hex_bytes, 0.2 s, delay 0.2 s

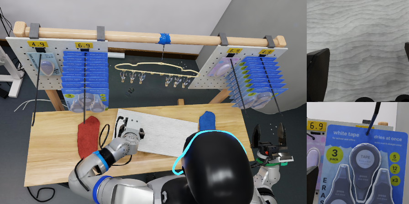R 521 631 235, -13 -55 83, 99 -10 9, 80. L 79 873 280, 11 77 63, 99 0 -17, 63. Camera 939, 17 89 42, 98 -19 0

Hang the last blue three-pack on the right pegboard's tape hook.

81A8017BD80080080000F800800800800800800328
